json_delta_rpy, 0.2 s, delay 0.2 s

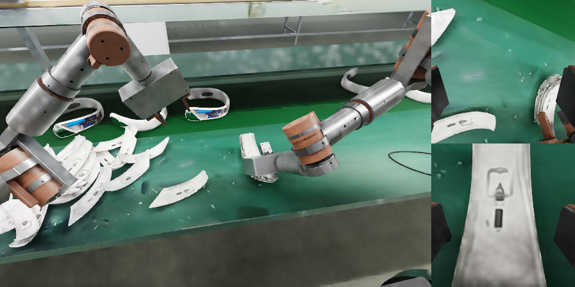R 546 -224 53, 69 5 -72, 6 -100 -2, 72. L 652 14 192, 30 -32 -90, 19 -90 39, 71. Base. Head -10 43. Camera 149 -15 532, 72 -13 -68, -18 -98 0

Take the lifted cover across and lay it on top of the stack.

{"right": {"position": {"x": -5.3, "y": -0.8, "z": 29.9}, "rotation": {"roll": -0.3, "pitch": 0.2, "yaw": 0.0}}, "left": {"grip": 1.00}}
